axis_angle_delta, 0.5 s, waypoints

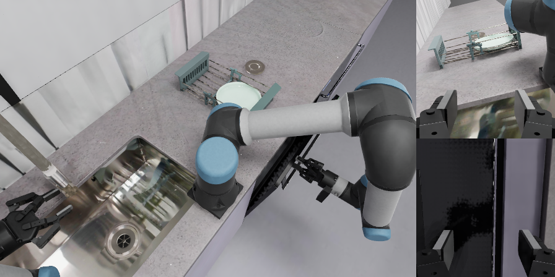R -166 -652 -110, 100 1 0, 0 0 100, 50. L 233 38 227, -6 -98 -21, -97 10 -22, 45. Camera -211 6 856, 35 -45 -82, -79 -61 0

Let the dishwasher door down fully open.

right position: -2.7 0.1 0.2; rotation: 0.00 1.00 -0.03 16.2; gripper: 5.0
left gripper: 4.5
